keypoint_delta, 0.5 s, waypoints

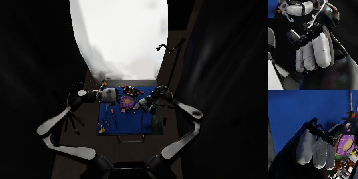R 16 1091 514, -99 16 5, -17 -98 -9, 20, tips 47 97 65, 49 50 71, 27 75 4, 40 74 -11, 54 71 -26. L -114 997 512, 42 81 -42, 90 -44 4, 26, tips 30 -101 71, 28 -51 74, 13 -73 13, 26 -76 -3, 41 -77 -15. Camera 1206, 0 85 53, 100 0 0

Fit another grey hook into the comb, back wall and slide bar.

R501462576510518494513566478t500500500i500500500 L430570578527444464522429420t500500500i500499500m500500500
